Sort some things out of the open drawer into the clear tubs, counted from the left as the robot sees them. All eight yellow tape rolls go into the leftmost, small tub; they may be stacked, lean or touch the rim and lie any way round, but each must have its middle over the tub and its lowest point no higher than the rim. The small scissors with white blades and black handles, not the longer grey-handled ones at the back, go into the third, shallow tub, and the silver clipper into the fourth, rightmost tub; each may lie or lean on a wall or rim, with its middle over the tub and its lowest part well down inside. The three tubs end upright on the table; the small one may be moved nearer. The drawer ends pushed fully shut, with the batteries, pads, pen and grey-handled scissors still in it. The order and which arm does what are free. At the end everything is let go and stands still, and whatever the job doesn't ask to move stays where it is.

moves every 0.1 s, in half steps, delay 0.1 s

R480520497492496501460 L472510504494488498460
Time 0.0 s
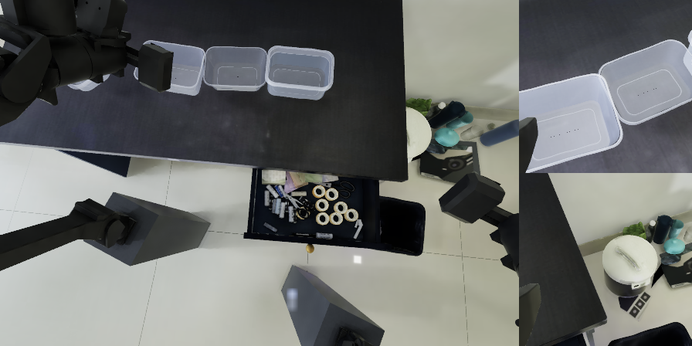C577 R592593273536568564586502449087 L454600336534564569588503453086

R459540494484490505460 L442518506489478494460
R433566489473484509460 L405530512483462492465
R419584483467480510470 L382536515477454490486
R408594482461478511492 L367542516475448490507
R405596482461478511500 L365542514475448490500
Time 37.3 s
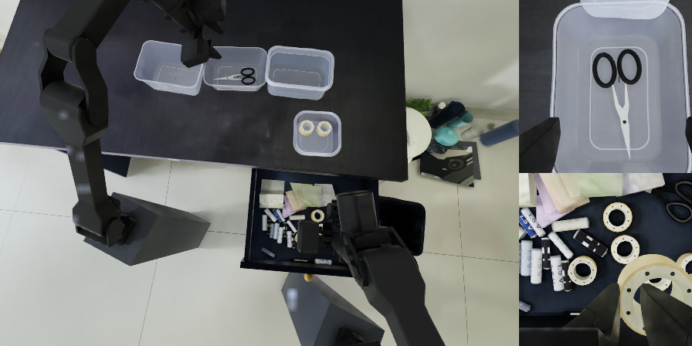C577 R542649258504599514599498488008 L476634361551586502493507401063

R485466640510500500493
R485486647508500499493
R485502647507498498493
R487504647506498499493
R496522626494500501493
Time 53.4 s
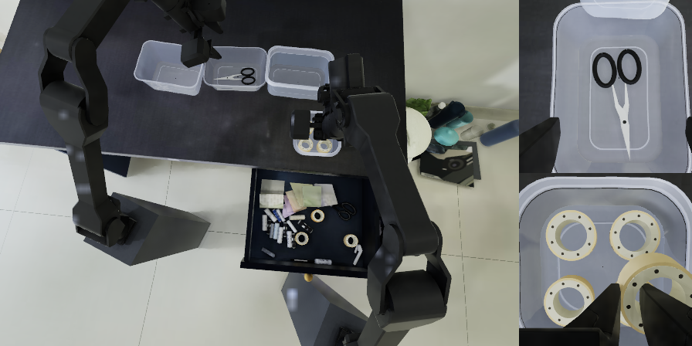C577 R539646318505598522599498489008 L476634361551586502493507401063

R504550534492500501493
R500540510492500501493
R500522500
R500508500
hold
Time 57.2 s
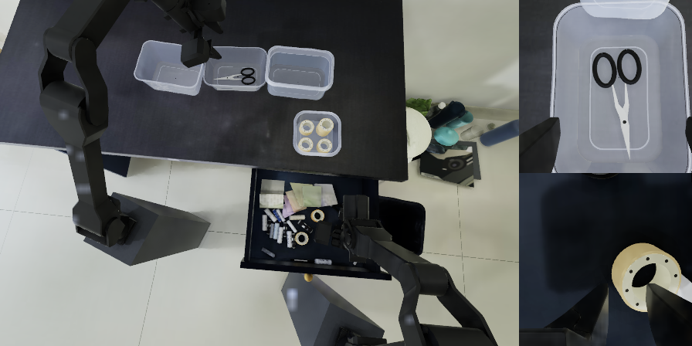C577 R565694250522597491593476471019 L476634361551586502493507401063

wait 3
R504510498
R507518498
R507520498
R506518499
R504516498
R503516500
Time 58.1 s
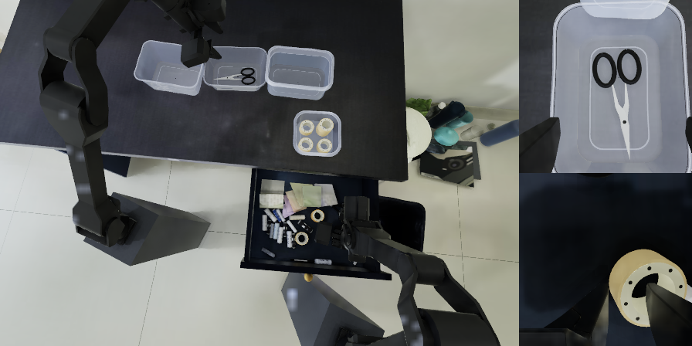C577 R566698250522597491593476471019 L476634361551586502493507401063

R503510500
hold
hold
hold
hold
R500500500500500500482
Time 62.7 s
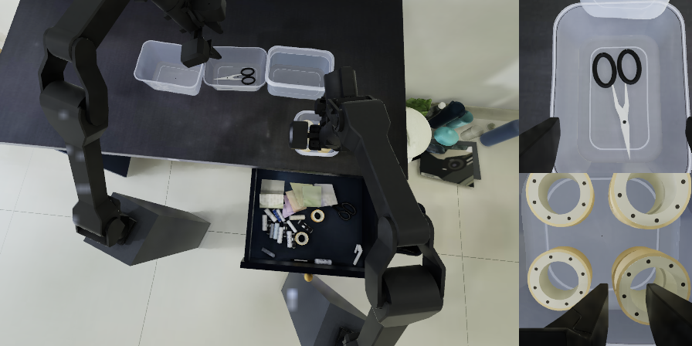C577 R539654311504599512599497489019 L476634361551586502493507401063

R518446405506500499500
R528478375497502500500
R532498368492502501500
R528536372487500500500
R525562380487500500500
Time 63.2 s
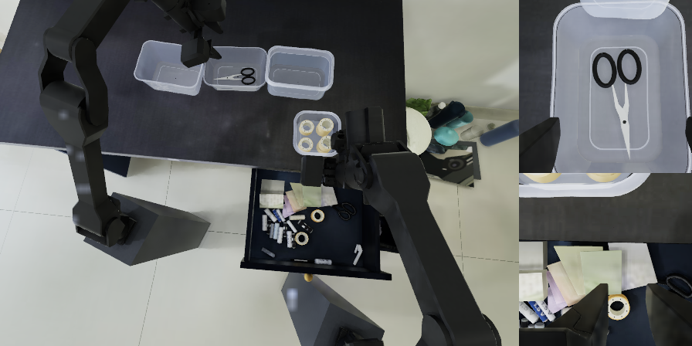C577 R545644285504599514599498488019 L476634361551586502493507401063

R517598412490502500500
R508620441493502499500
R503634464494500501500
R500638474
R500626487497500500500
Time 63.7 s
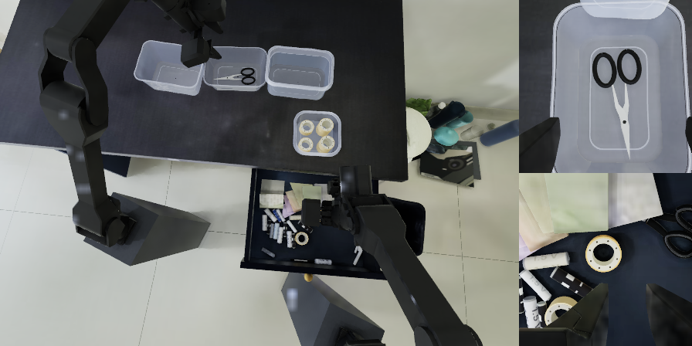C577 R547670267504600507599497487019 L476634361551586502493507401063

R501616496
R499584504
R498562506
R499528504
R500510500
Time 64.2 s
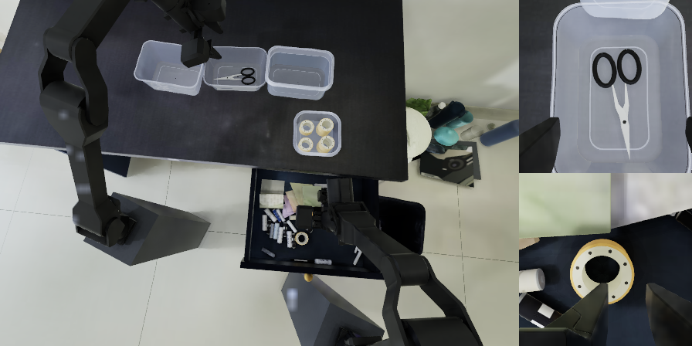C577 R547693266504600506599497487019 L476634361551586502493507401063

hold
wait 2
R500510503
R499520504497500500500
R500520503
R500516503
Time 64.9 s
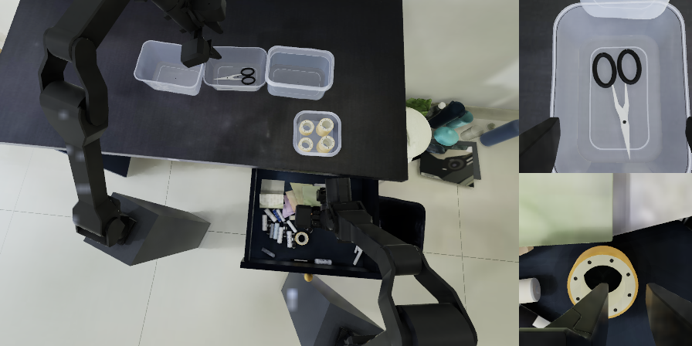C577 R547696267504600505599497487019 L476634361551586502493507401063

R500516503
R500516503
R500508503
hold
hold
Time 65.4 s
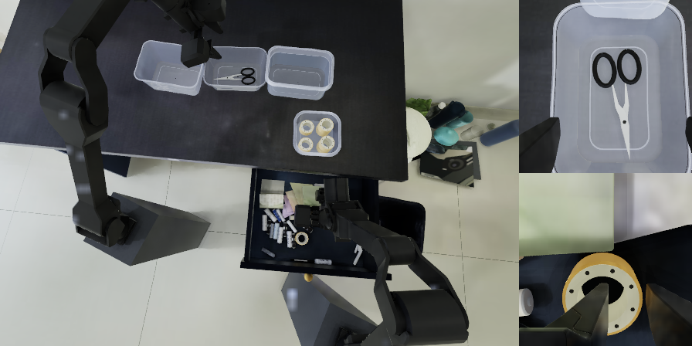C577 R547699267504600505599497487019 L476634361551586502493507401063

hold
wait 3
R500500500500500500482
R500500500500500500482
R500500500500500500492
R500500500500500500492
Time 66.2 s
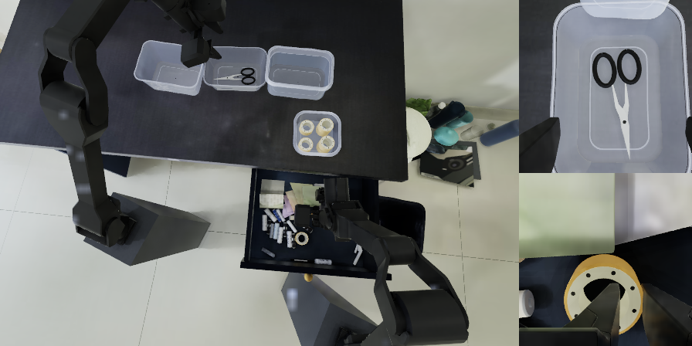C577 R547699267504600505599497487009 L476634361551586502493507401063

R500500500500500500492
R501470496
R501438493
R500394500504500501492
R499368504506500499492
R501354516508500499492
R499354517508500499492
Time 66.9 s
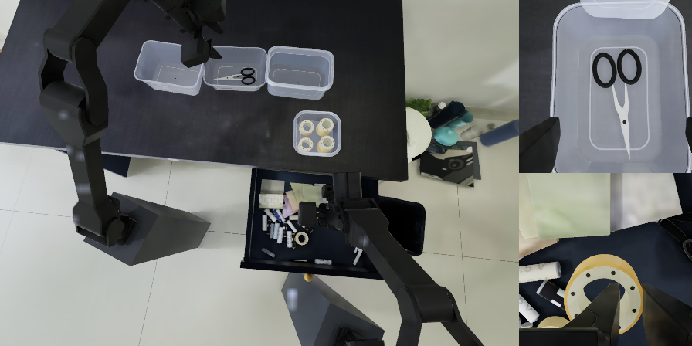C577 R547676268504600508599497487009 L476634361551586502493507401063

R495360536511500499492
R487366556511498499492
R473398588511498499492
R463426613511498499492
R454464631510500500492
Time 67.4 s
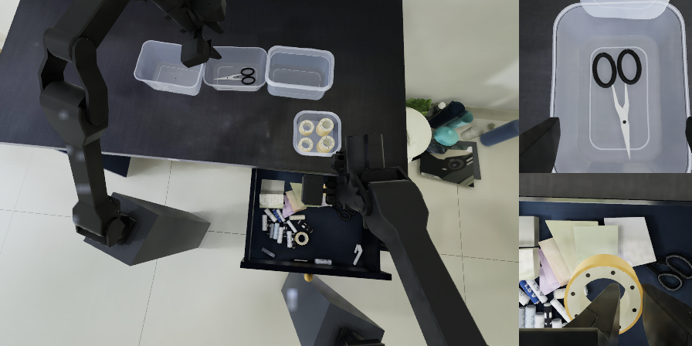C577 R544646283505599516599497488009 L476634361551586502493507401063

R452486637510500500492
R456504635507500501492
R463508633507498501492
R480528611502498501492
R497544589496500502492
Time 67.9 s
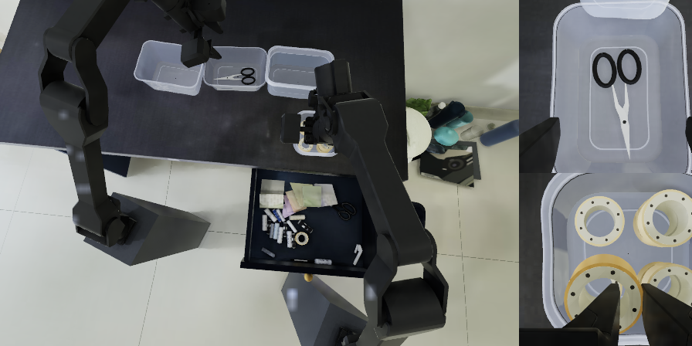C577 R534645314504597522599498488009 L476634361551586502493507401063

R503548545493500502492
R502544514
R497524500
R497508500
hold
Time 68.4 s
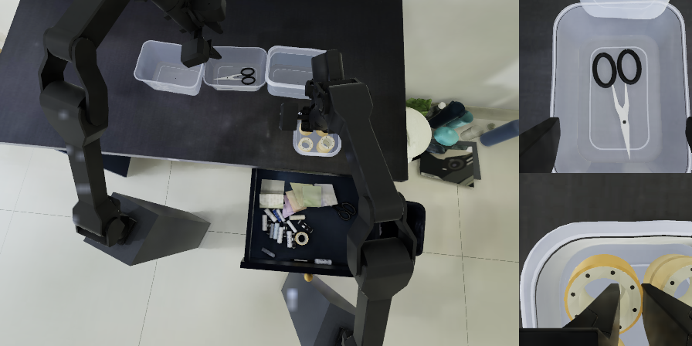C577 R534655325504598520599499488009 L476634361551586502493507401063

hold
hold
R498500499498500499514
R499498502498500499511
R500500500500500500510
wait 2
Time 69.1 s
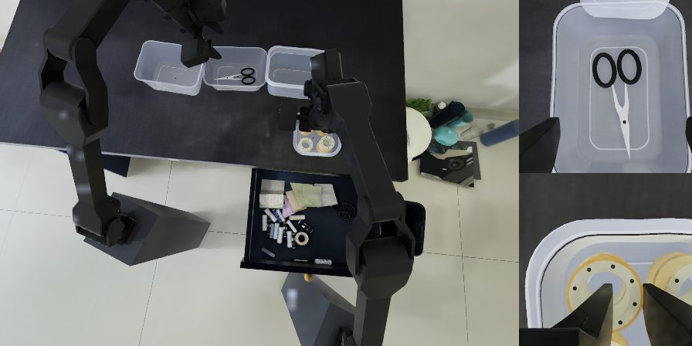C577 R534655324504598519599499489017 L476634361551586502493507401063

hold
hold
hold
R499472494506500499500
R499444489513500500500
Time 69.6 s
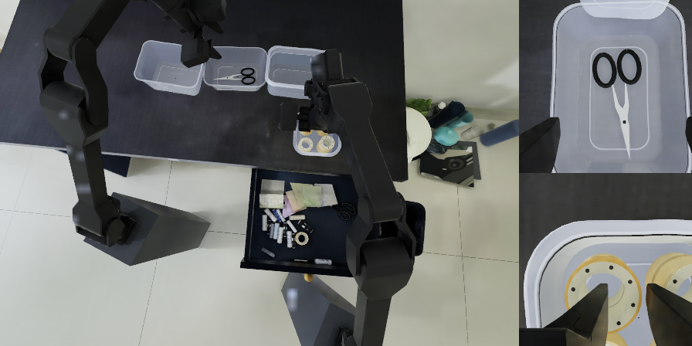C577 R534655324504598519599499488019 L476634361551586502493507401063

R498438443511500499500
R502448400506500499500
R502476370498500499500
R502494363493502499500
R502502360490502500500
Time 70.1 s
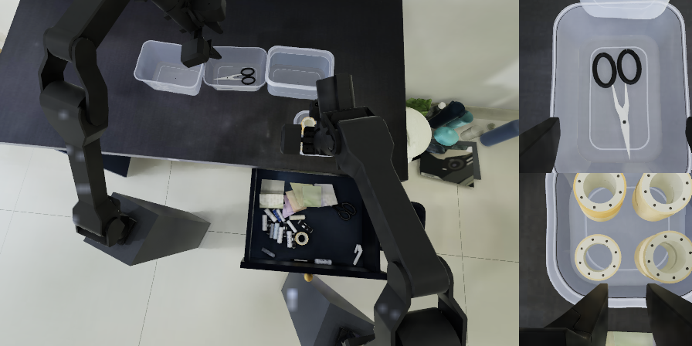C577 R534642304504597524599499489019 L476634361551586502493507401063

R501502359490500500500
R502506360490500500500
R502514360490500500500
R503538368489502501500
R501560377489502501500
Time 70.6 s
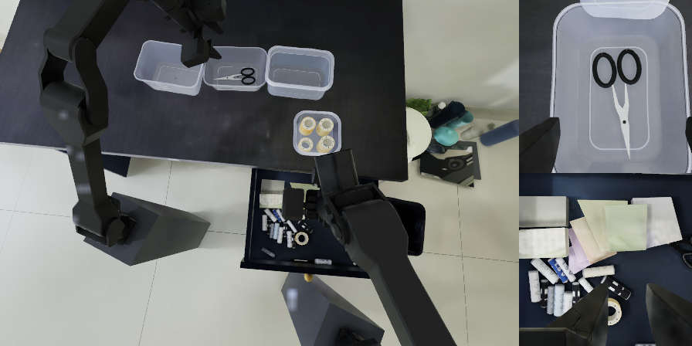C577 R534644269504599516599498488019 L476634361551586502493507401063

R501594407488502499500
R500618434490500500500
R501632460492500501500
R501636473493500499500
R498626486
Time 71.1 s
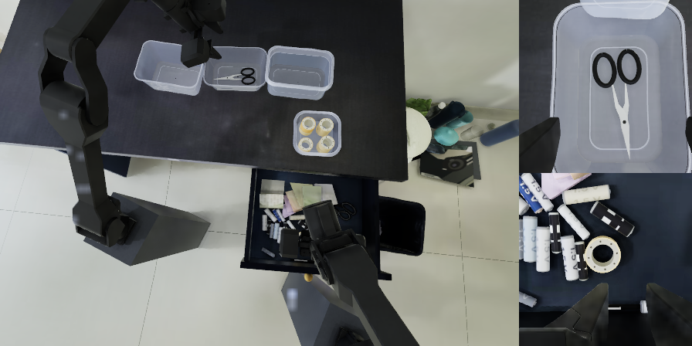C577 R535670250505600507599496487019 L476634361551586502493507401063

R498614493497500500500
R499584502
R500562503
R500530503
R501510498
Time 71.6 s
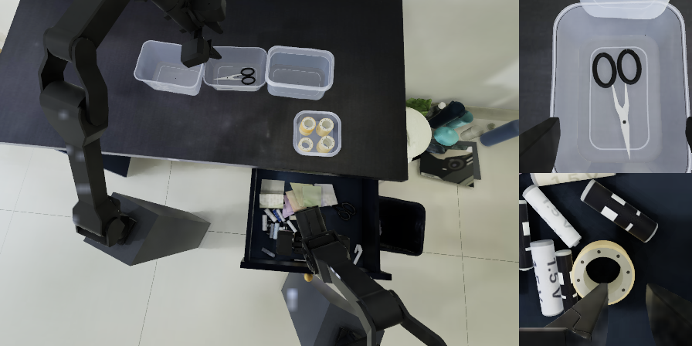C577 R534692249504600506599496487019 L476634361551586502493507401063

hold
hold
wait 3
R500510503
R501520506
R499522504
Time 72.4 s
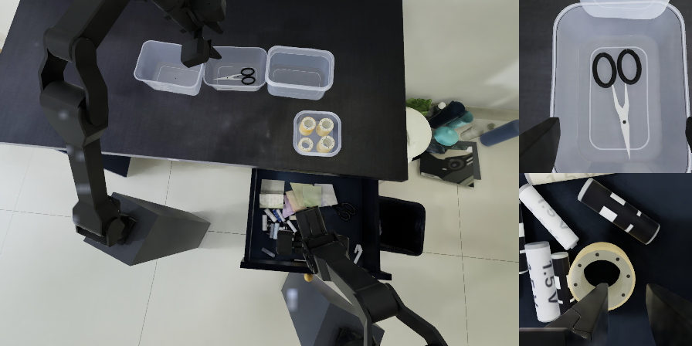C577 R535694249505600505599496487019 L476634361551586502493507401063

R499518504
R500516503
R500516503
R499510502
hold
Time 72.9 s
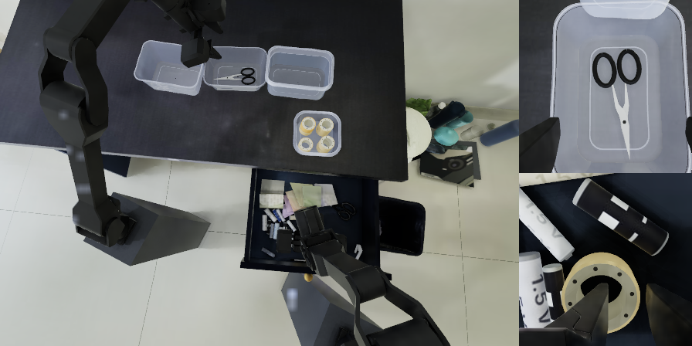C577 R535699250505600505599496487019 L476634361551586502493507401063

hold
hold
R500500500500500500482
R500500500500500500482
R500500500500500500492
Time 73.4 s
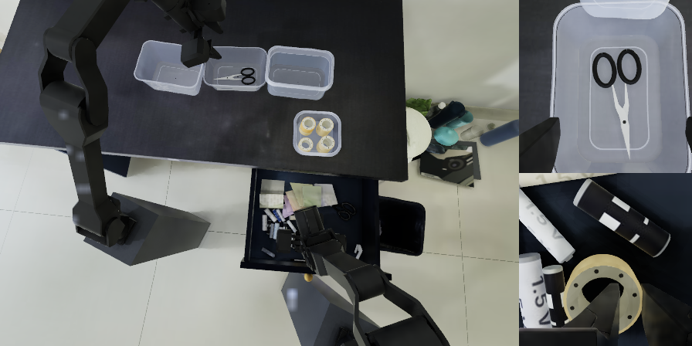C577 R535699250504600505599496487009 L476634361551586502493507401063

R500500500500500500492
R500500500500500500492
R500468497
R501436493
R501394498503500500492
R502366507504500501492
R501350518508500499492
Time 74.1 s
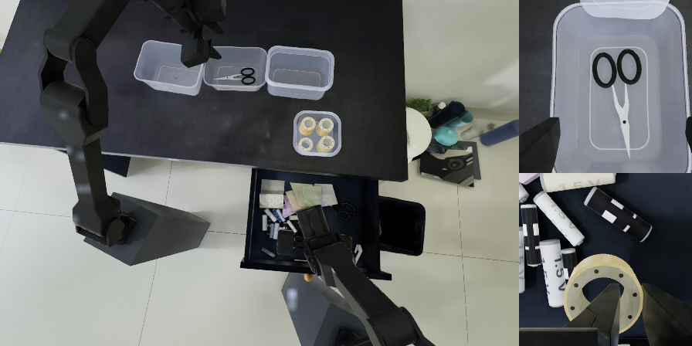C577 R534683250504600507599497487009 L476634361551586502493507401063

R503350520508500499492
R499358544510498500492
R499368563510498500492
R497400599511498499492
R496430623511498499492
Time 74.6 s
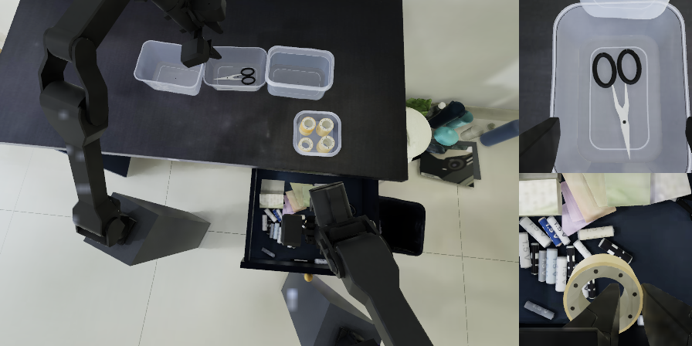C577 R534649262504599514599498488009 L476634361551586502493507401063

R494466642511498499492
R492488648508500499492
R491506645
R495508643503500500492
R501528617492498501492
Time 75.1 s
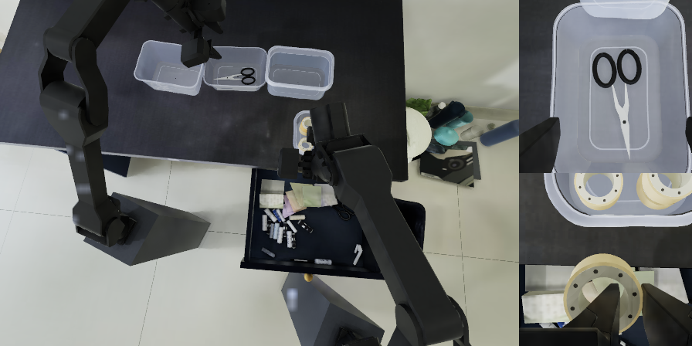C577 R533644297505598521599497488009 L476634361551586502493507401063

R505544592483498502492
R504550546484500501492
R503546512490500500492
R499524502
R498508499
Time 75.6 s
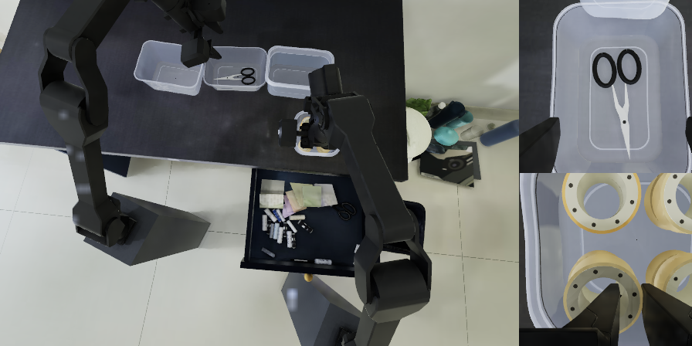C577 R534654312504599511599497489009 L476634361551586502493507401063

hold
hold
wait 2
R500500500500500500514
R500500500500500500511
R500502500500500500510
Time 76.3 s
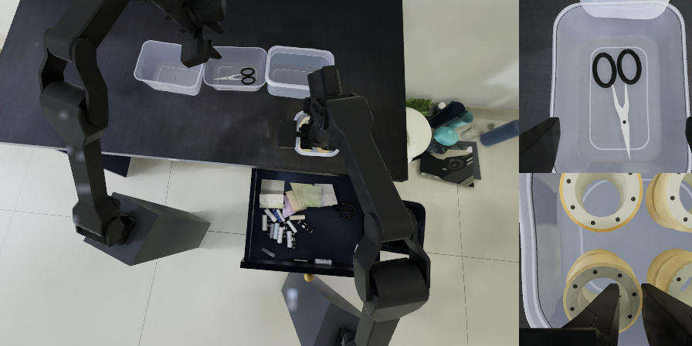C577 R534655312504599511599497489016 L476634361551586502493507401063

hold
hold
hold
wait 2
R501472493507500501500
R501444488514500498500
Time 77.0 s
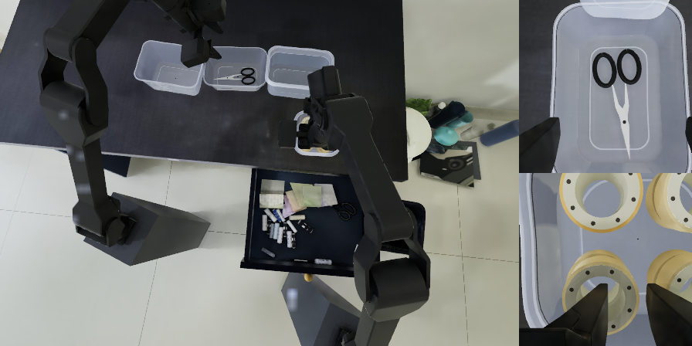C577 R534654312504599511599497489019 L476634361551586502493507401063

R525438451512502494500
R548446416506502489500
R567474390497502488500
R572492384491502485500
R575502381488502486500
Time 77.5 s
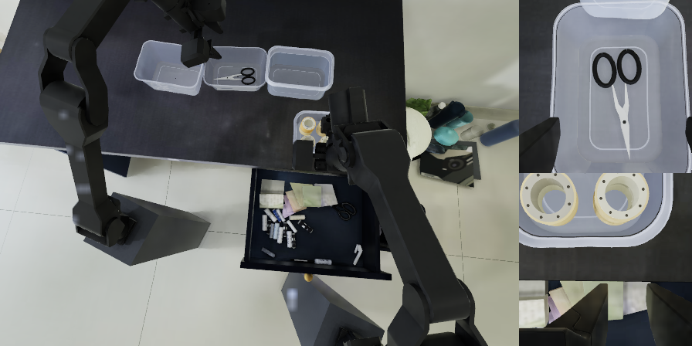C577 R543642294511598516599491488019 L476634361551586502493507401063

R575502381488502486500
R575506381488504486500
R575508381489504484500
R571530385488504483500
R564550391486504482500
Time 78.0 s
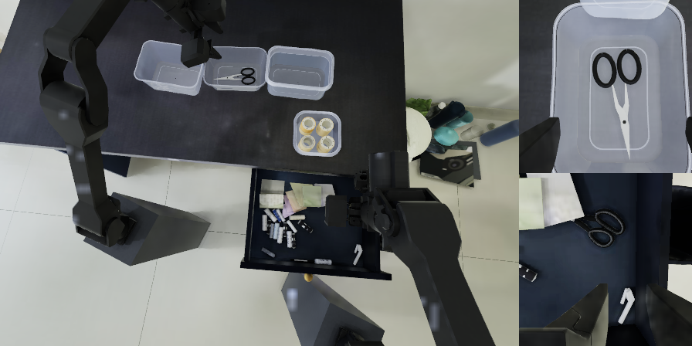C577 R561644264523597506597478486019 L476634361551586502493507401063

R548586416485504481500
R533610437485504481500
R520626458486504482500
R513630470485504483500
R512620481490502487500
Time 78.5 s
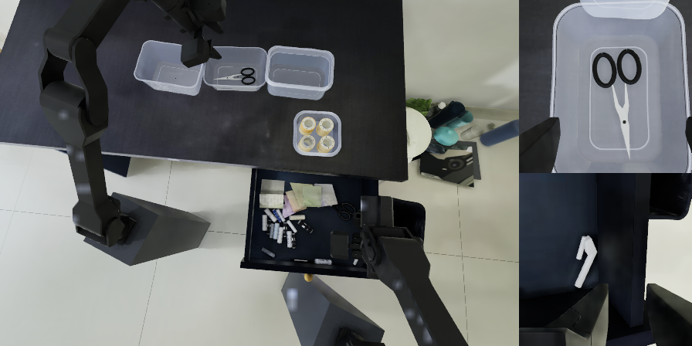C577 R571668246538592492591461488019 L476634361551586502493507401063

R517606491495502494500
R516578495
R514556498
R507528501
R504510498
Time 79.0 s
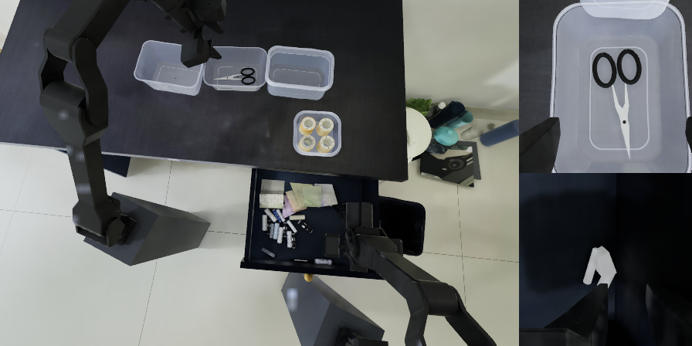C577 R574690244542590488590457488019 L476634361551586502493507401063

hold
hold
hold
hold
R504514501501498498482
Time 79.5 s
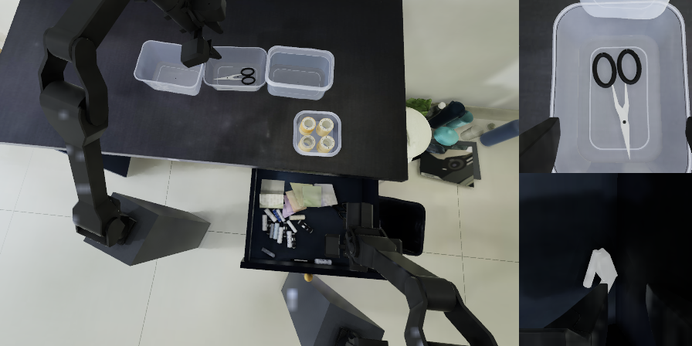C577 R574690244542590488590457489019 L476634361551586502493507401063

R508530499500498500482
R512536497
R512538497
R507530498
R504520498
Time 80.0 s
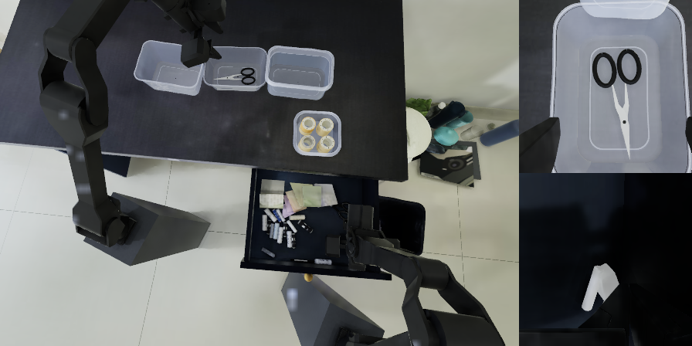C577 R577697244542590489589457489000 L476634361551586502493507401063

R500510500
R498504499
hold
hold
hold
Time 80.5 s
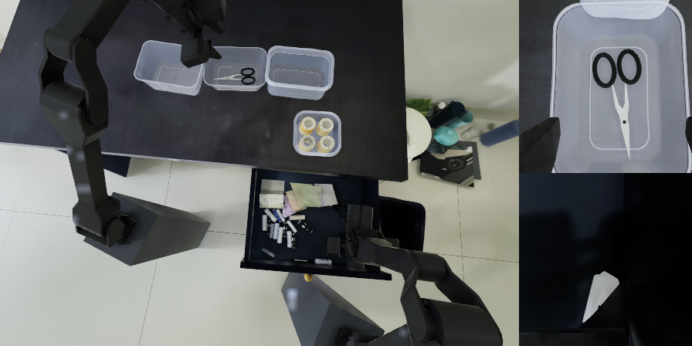C577 R577699244543589489589455489000 L476634361551586502493507401063

R497502498
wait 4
R496502499
R497502500
R494502505
R491502505
R489502507
R491502511
R490504510
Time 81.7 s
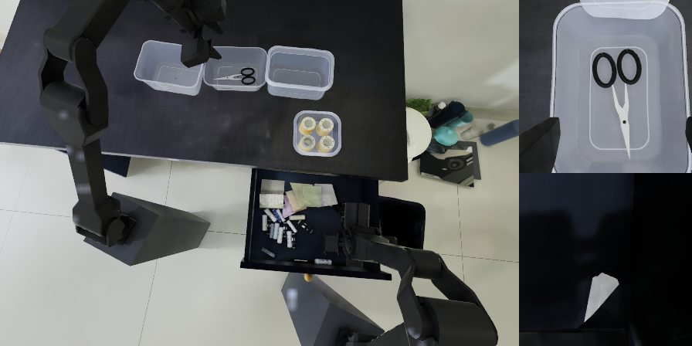C577 R576699245543589489589455489000 L476634361551586502493507401063

R490502510
R490502510
R490502510
R490502510
R488504509
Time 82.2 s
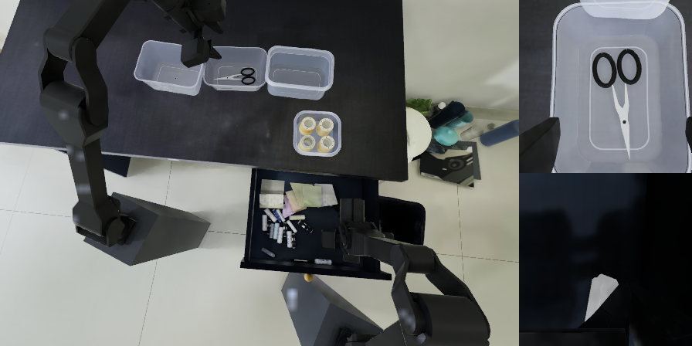C577 R574699248544589489589455490000 L476634361551586502493507401063

R490504510
R490502510
R490502510
R488502509
R490502510
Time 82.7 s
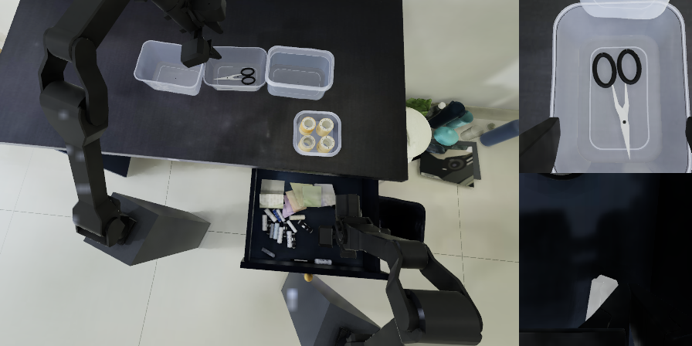C577 R572699250544589489589455490000 L476634361551586502493507401063

R488504509
R490504510
R490502510
R490502510
R490502510
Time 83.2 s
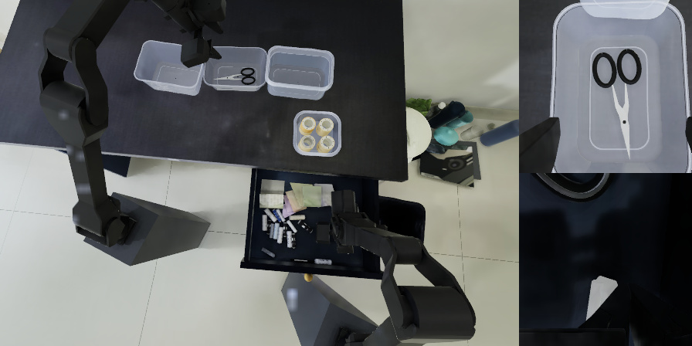C577 R571699253544589489589455490000 L476634361551586502493507401063

R490504510
R487504510
R491502505
R500500500500500500500
R500500500500500500500
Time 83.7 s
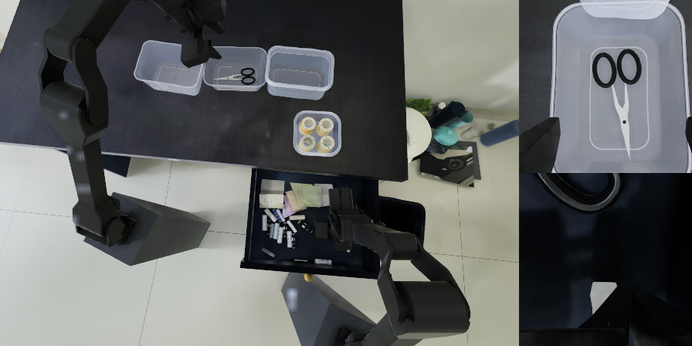C577 R569700254543589488589455490000 L476634361551586502493507401063

R505500496
hold
hold
hold
R493486502
R488472503
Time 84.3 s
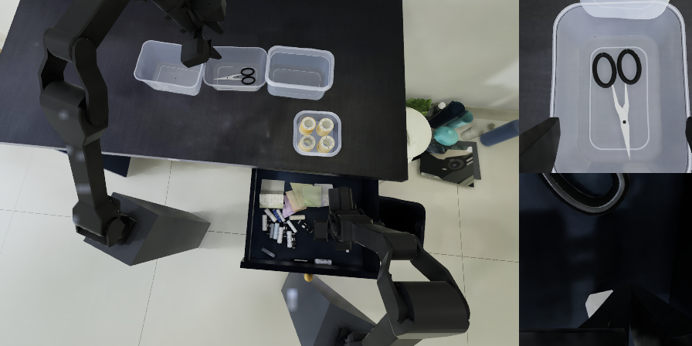C577 R569699254544589488589455489000 L476634361551586502493507401063

R486470502
R487474500
R493484502
R497494500
hold
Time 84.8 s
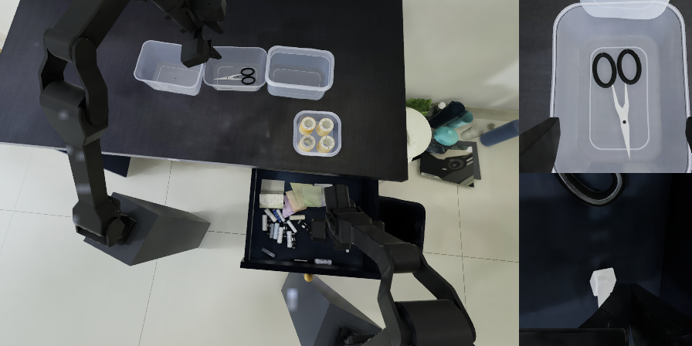C577 R567694254544589488589455489000 L476634361551586502493507401063

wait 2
R497502498501500508527
R492506494502498517527
R491508493501498521521
R491510493501498521500
R495514496502500514500
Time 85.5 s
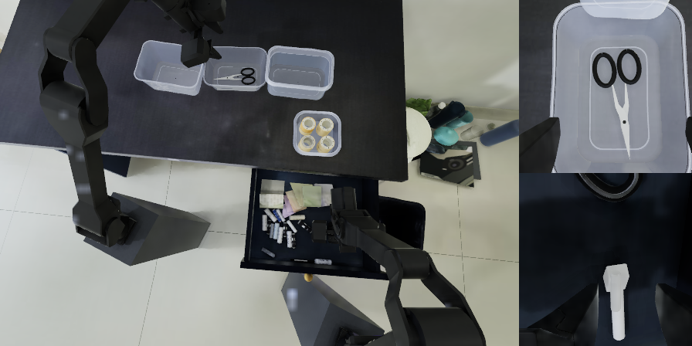C577 R565695253534594489593465489028 L476634361551586502493507401063

R500520497501500508500
R504520498
R507520498
R506520499
R504522498
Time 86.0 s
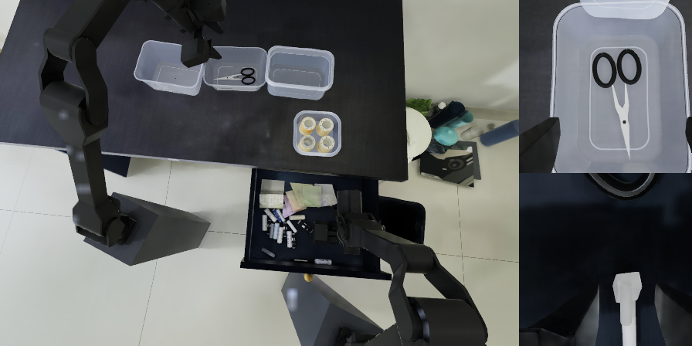C577 R566699253528595490595471489028 L476634361551586502493507401063

R502514497
R503504500
hold
hold
hold
